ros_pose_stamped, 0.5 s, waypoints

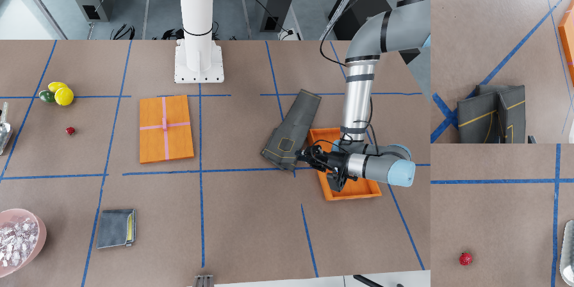R 438 -711 219, -5 12 -99, -2 -99 -12, 88. L 575 392 89, -46 -60 -65, -40 -52 76, 33. Camera 848 4 825, -42 6 -91, 5 100 4
right_pose: {position: {x: 0.4378, y: -0.7113, z: 0.2185}, orientation: {x: -0.998, y: 0.009, z: 0.025, w: 0.060}}
right_gripper: {position: 0.0876}
left_pose: {position: {x: 0.5753, y: 0.3919, z: 0.0895}, orientation: {x: 0.861, y: -0.293, z: -0.130, w: 0.395}}
left_gripper: {position: 0.0326}

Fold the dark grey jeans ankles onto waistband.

left_pose: {position: {x: 0.5815, y: 0.3955, z: 0.1290}, orientation: {x: 0.899, y: -0.265, z: -0.108, w: 0.331}}
left_gripper: {position: 0.0322}
